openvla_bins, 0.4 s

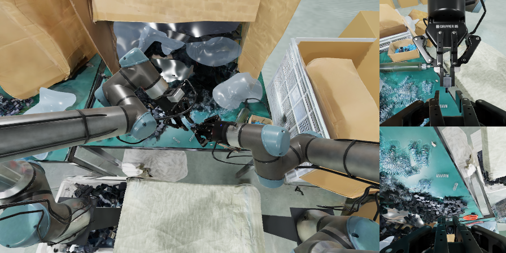R 23 6 647, -66 -10 75, -53 76 -37, 16. L -7 -7 663, 54 64 55, -54 76 -37, 35. Camera 745, -2 -45 -89

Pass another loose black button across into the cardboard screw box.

176 128 130 119 142 121 0 52 123 139 158 143 178 108
